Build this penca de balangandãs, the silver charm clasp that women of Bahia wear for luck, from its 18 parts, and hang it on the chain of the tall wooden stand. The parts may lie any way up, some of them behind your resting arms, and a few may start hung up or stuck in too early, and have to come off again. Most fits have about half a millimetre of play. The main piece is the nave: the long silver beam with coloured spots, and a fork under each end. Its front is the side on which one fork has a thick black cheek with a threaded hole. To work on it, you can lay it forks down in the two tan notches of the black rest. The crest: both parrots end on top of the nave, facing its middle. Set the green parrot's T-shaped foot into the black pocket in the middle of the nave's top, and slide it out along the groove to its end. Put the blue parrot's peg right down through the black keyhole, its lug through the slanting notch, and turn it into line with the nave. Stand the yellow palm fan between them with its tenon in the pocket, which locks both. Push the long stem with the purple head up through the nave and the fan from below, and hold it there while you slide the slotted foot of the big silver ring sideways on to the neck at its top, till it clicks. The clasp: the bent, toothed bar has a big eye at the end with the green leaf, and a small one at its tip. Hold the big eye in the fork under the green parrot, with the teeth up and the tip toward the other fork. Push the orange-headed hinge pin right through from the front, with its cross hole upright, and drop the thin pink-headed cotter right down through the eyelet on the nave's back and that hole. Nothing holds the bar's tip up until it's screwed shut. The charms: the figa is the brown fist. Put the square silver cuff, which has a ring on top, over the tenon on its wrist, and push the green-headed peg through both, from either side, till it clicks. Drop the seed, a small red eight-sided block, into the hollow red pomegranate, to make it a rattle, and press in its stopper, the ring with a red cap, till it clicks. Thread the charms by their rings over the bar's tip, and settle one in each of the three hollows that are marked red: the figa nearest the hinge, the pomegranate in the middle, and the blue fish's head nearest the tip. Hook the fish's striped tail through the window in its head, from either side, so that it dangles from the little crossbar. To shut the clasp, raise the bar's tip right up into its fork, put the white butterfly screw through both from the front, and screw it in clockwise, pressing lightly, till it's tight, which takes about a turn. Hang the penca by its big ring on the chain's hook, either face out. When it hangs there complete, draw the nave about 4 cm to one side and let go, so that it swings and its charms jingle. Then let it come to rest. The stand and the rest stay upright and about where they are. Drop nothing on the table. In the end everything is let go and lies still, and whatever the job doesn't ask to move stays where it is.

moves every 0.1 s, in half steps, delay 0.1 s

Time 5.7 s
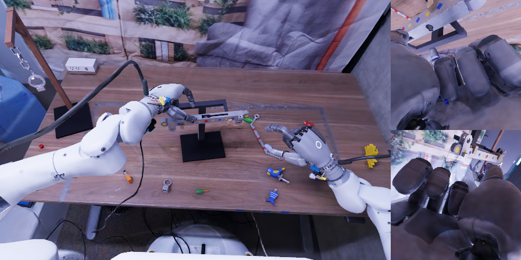C555 R554657353423537552506586449042e607647244 L498652374535594504487501599041e392620290

hold
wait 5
L510514500
L516526499
L520532495500502500500
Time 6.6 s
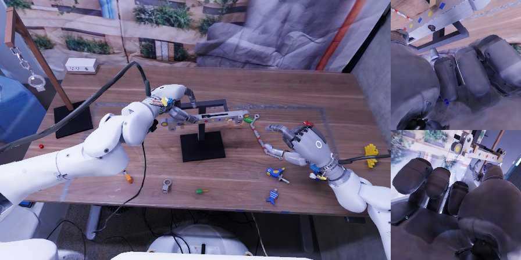C555 R554656353423537553507586449042e607647244 L500653374534594504487500599041e393620290

L514526497
L510524498
L506522498
L506520498
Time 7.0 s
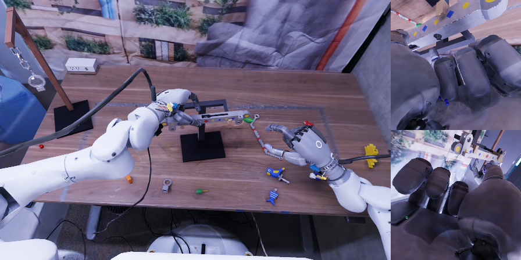C555 R554656353423537553507586449042e607647244 L502658374534594505488499599041e394623291

L506520498
L504514498
L504508498498500500487
L506504500500500500487
